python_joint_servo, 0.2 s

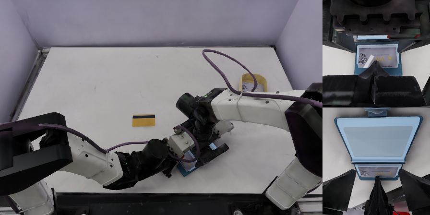R joints 40 96 55 -49 2 99, 194 -104 23, 3 -1 -100, -86 -51 -2, 91. L joints -69 101 33 40 -11 -5, 173 -69 24, 48 -74 -47, -84 -54 -1, 0. Camera -123 2 705, 59 -2 -80, -3 -100 0
right.servo_j([0.692, 1.667, 0.957, -0.855, 0.033, 1.733])
right.gripper.move(0.091)
left.servo_j([-1.212, 1.765, 0.567, 0.703, -0.186, -0.093])
left.gripper.move(0.000)

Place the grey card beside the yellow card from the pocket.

right.servo_j([0.694, 1.687, 0.955, -0.851, 0.041, 1.735])
right.gripper.move(0.092)
left.servo_j([-1.217, 1.792, 0.522, 0.761, -0.185, -0.105])
